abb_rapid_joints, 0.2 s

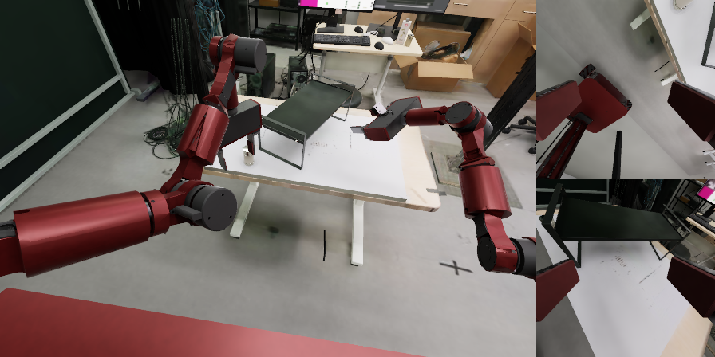R joints 159 -83 -97 -39 46 64 -60, 841 -205 239, 64 52 -56, 73 -64 24, 92. L joints -148 -127 82 -62 26 121 -63, 616 174 234, -4 -5 -100, 75 -66 0, 91. Torso joints 483. Base. Head 8 48. Camera 95 11 737, 66 9 -74, 14 -99 0
T_ROB_R: MoveAbsJ [158.7,-83.0,-97.4,-38.7,46.3,63.9,-60.1], vmax, fine, tool0;
T_ROB_R: g_MoveTo 91.7;
T_ROB_L: MoveAbsJ [-147.6,-126.9,82.1,-61.8,26.1,121.4,-63.0], vmax, fine, tool0;
T_ROB_L: g_MoveTo 91.5;
Set_torso [482.7];
Set_base [0.0,0.0,0.0];
Set_head [8.0,47.9];

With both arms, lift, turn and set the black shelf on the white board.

Set_base [8.2,-6.1,0.3];
Set_head [7.9,47.8];
